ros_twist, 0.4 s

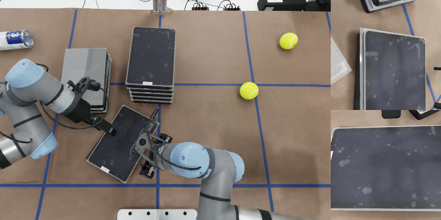R 310 28 38, 19 35 -92, 88 -47 1, 87. L 384 168 78, -28 -52 -81, -39 -71 59, 88. Camera 195 -15 793, 35 -2 -94, -1 -100 2

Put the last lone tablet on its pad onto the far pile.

right_twist: {linear: {x: 0.003, y: 0.005, z: -0.048}, angular: {x: 0.00, y: 0.00, z: 0.00}}
right_gripper: {position: 0.087}
left_twist: {linear: {x: -0.005, y: -0.006, z: -0.053}, angular: {x: 0.00, y: 0.00, z: 0.00}}
left_gripper: {position: 0.088}
